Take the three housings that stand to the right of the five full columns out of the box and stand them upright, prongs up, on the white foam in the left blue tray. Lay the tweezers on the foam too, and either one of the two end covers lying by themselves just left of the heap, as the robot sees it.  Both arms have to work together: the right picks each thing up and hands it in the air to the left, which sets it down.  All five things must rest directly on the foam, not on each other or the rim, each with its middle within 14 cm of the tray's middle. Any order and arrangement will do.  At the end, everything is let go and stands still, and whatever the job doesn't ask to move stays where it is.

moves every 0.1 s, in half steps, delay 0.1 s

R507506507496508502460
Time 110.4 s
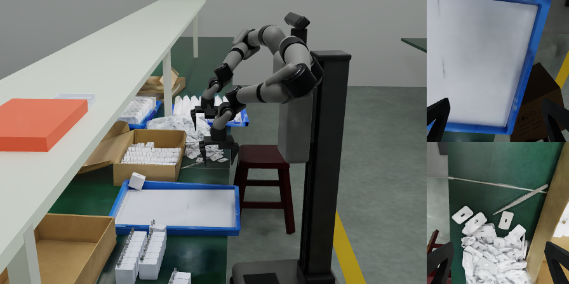C521 R487680743496600500401496488089e536594806 L500682654500600499599500513089e559594606

R515512510490516503460 L504500504
R526522519483528504463 L504500504
R533528526481534504483e540480517 L502500504
R540532533479538504500e545468511 L502500504
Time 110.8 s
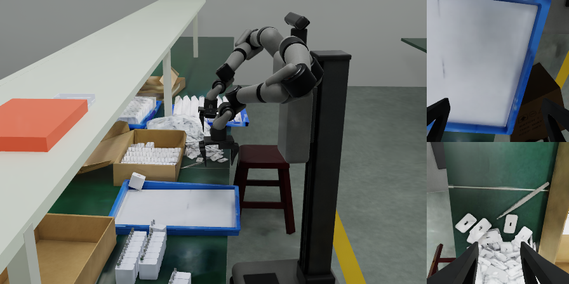C521 R492683746492599490400493506037e542593808 L500682654500600499599500513089e559594606

R535528532479540508500 L504502504
R530528536479540508500
R540536533477540503500
R541540531477540503500
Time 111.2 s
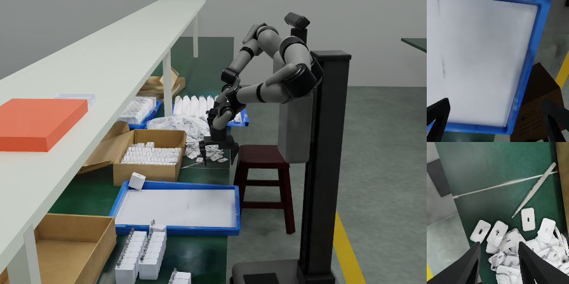C521 R499689751482596476406491534037e550588810 L500682654500600499599500513089e559594606

R536542534479542506500
R533546530477542505500
R531550526477540503500
R522554519481536504500
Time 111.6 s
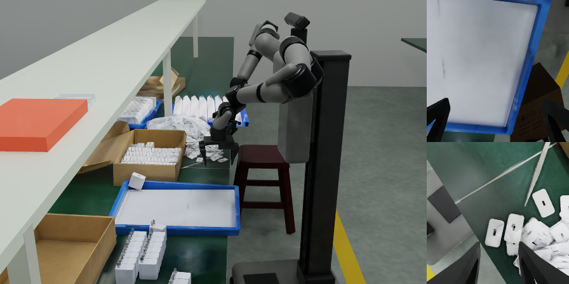C521 R505698757470590468421495561037e554588811 L500682654500600499599500513089e559594606

R515554510481532504500
R508556499488518501500
R507556493496504498500
R499532490
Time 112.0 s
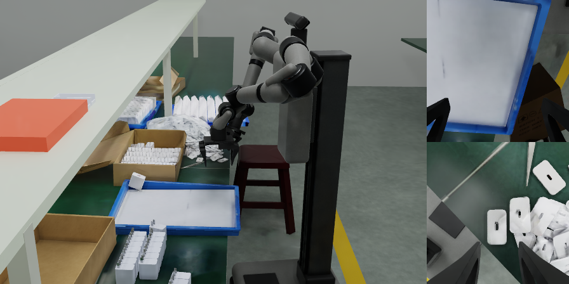C521 R509710759466588466430500572037e552593811 L500682654500600499599500513089e559594606

R493508493
R490496497e493498493
R490496497e493496493
R485494494
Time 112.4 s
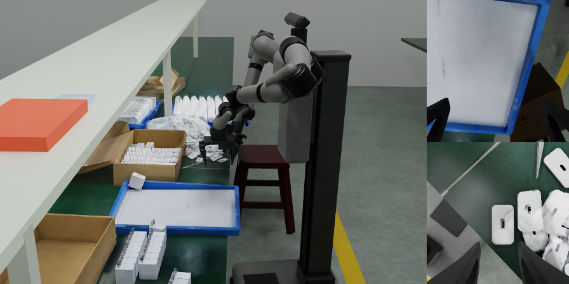C521 R510712760467588467430501572037e550596811 L500682654500600499599500513089e559594606

R479492492497500506500
R495498495
hold
hold
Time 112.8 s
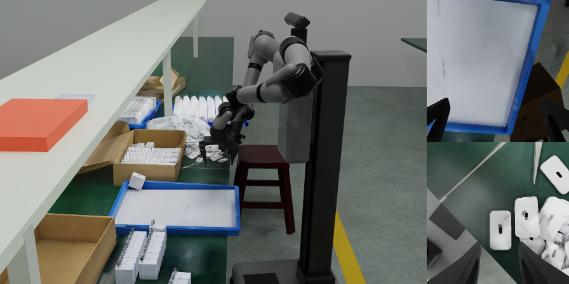C521 R507710758465587465430500571037e550596811 L500682654500600499599500512089e559594606

hold
hold
hold
hold
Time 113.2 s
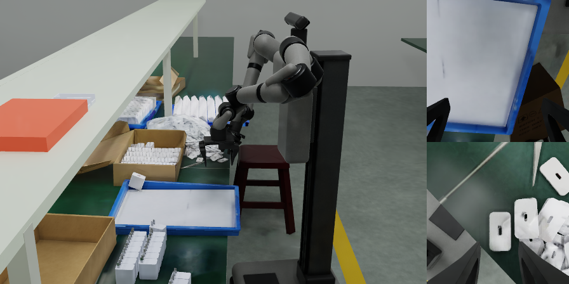C521 R507710758464587465430500572037e550596811 L500682654500600499599500512089e559595606

R500512502 L498500504504500500461
R502524502 L495500509508500501461
R502528500 L492502517516500502476
R504528496 L488500521520500502500
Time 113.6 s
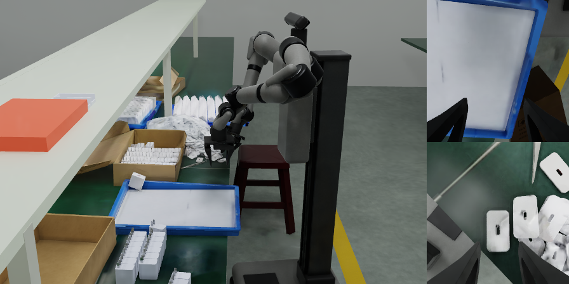C521 R508714759465587466430500572037e549599811 L500682656500600505599500512047e559594606

R498522498 L489504525524500501500e504488502
R496520498 L486504531528500501500e502488502
R496514498 L474500529528500503500
R498512498 L472496537532500506500
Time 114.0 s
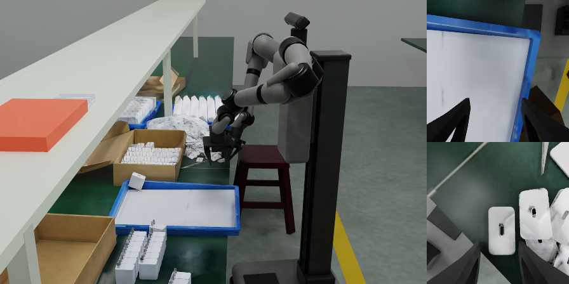C521 R508718759465587465431501572037e547602811 L497683664499597525600498509050e560595605

R498508500 L480506534534500502500
R496504502 L486510533534500500500
R496502500500498502462 L480506532532498502500
R496502500500498502462 L482506534532498502500e492516501
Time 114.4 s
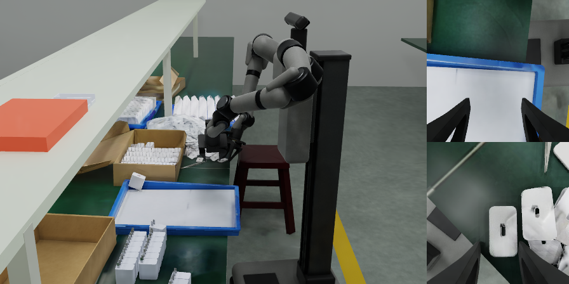C521 R508719759464587465431500572025e547603810 L494683672498588548600498508050e559598605

R500502500500498500476 L480504536534500502500e488522501
R500502500500500500476 L479504540534500502500
R498484500500500500476 L479502544536500504500
R498464500 L481506542534500502500
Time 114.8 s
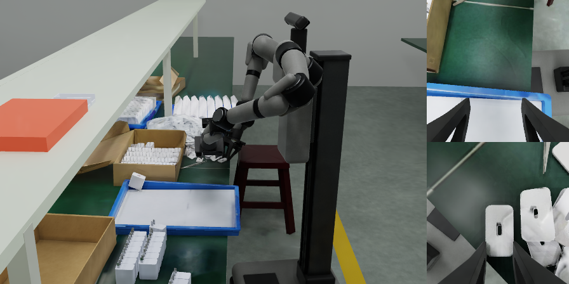C521 R508718758464587465431500572025e548601811 L490684680497574568600498507050e557604605

R496428498502496500490 L481506540534500502500
R500408502 L479502542536500502500
R483404476502476500490 L479502542536500502500
R465408454502456500490 L481504540534502502500
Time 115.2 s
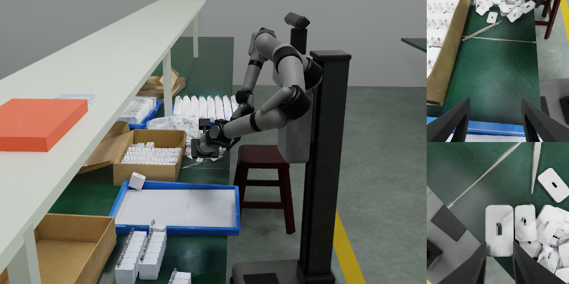C521 R506702756466587463426500568025e551592810 L486685688495555583600499506050e555614606

R448432424500448500490 L483502540534502502500
R432452410500450504490 L483502540534502500500
R436474396500448502490 L484502534528502499500
R440480394500446500490 L486502531524500501500
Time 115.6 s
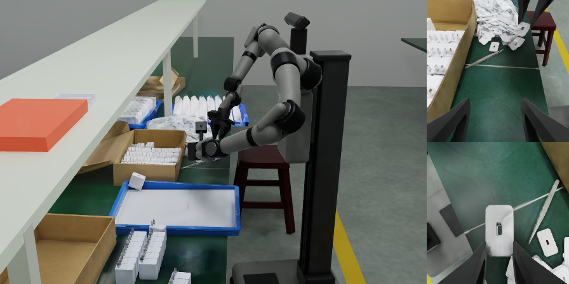C521 R495692738482586453407500537025e546591808 L483686695497536593600499504050e552625609

R437480398502450500490 L487498523520500502500
R441482401500452500490 L490500517516500500500
R451484420500460500490 L491500507508498501500
R461488439502470500490e446518464 L494498503
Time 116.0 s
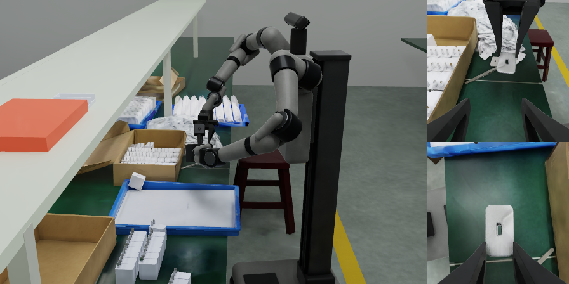C521 R484688719498586449400500504025e532600804 L482686699497526597600499503050e551631611

R479494469502484500490 L496498500
R491496493 L496498498
R506502501 L496498498
R506502503 L496498498
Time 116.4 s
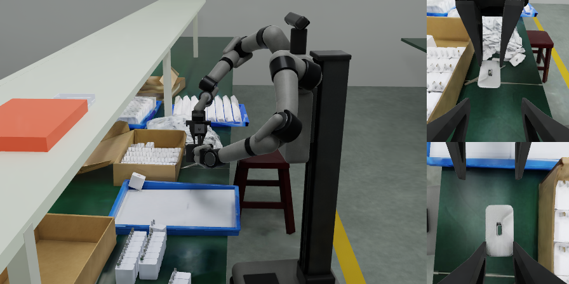C521 R480687715500586450400499499025e527601800 L482686699497526597600499503050e551632612

R506502503
R506502503
R504502502
hold
hold
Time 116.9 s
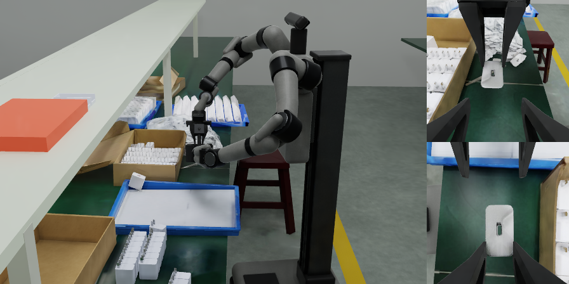C521 R480687716501587450400500498025e527601800 L482685699497526597600499503050e551632612

L498504518
L496506536
L496508548
L497512546
L500514536
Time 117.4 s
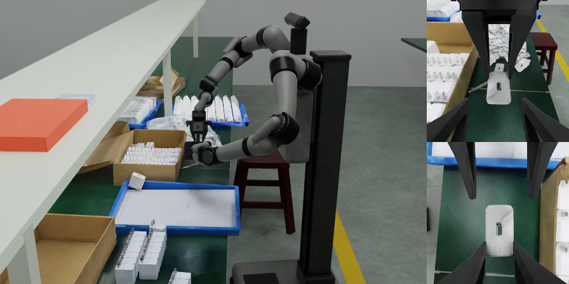C521 R480687716501587450400500498025e527601800 L480685706496525597600501504050e549635614

L501512528
L502510514498500498460
L503510506498500498460
L504510500498500498465
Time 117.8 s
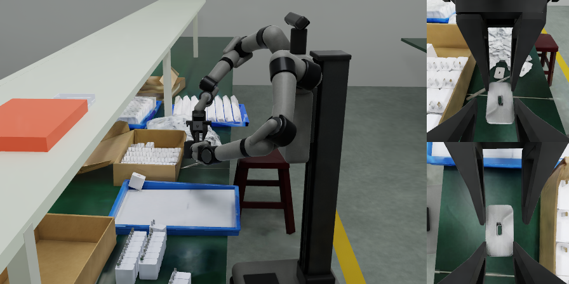C521 R480687716500587451400499498025e527601800 L480686710497524597600500503025e548637616

L500508498498500498476
L500508498498500498476
L500508498498500498476
R502500498498500500518 L500508498
R502500498498500500518 L500508498
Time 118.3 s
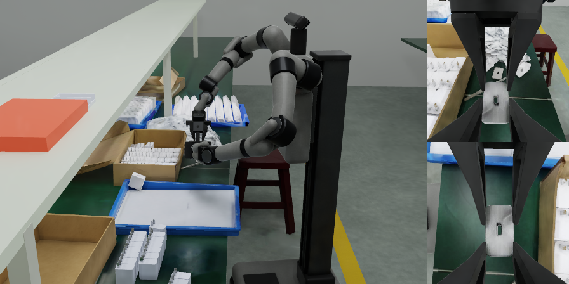C521 R480687716500587451400499498026e527601800 L480686710497524597600500503025e548637616

R500500498500500500515 L498506496
L502494502
L502494504
R498500504 L502496504
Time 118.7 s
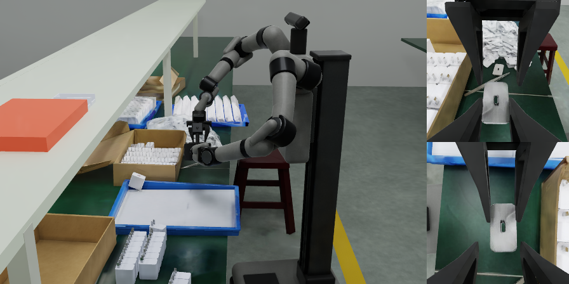C521 R480687716501587450400500498040e528601801 L480688709496525597600499504025e548637616

L502496502
R498492520500506500500 L502496502
R496484538500512500500
R490490555498530502500 L501502478
R481498558495544505500 L500506452
R481516560496550504487 L500514415494498499490
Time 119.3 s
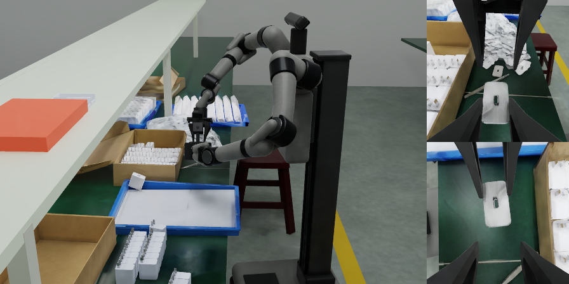C521 R479686725491586450401499516040e532598804 L481687707498524597600500502025e549635615

R481524558496552502487 L497522389486494496490
R478528554496552504493 L498522375482492496490
R476532554496552504500 L497520371482492498490
R478542550496552504500 L493516368482494500490
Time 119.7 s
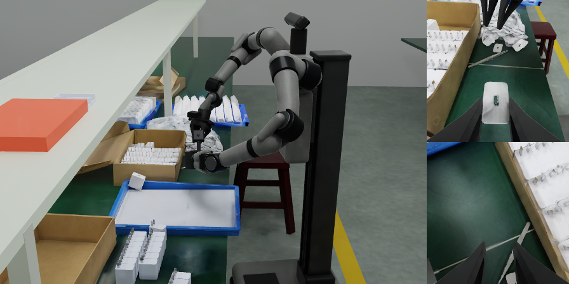C521 R476692735472584454414499551027e537600806 L481691685495534594600498506025e553629609

R478548548496554504500 L493516368482494500490
R486552531496550502500 L495520373482492498490
R490554519496548502500 L496526375482492498490
R494558501496526502500 L498550399484494498490
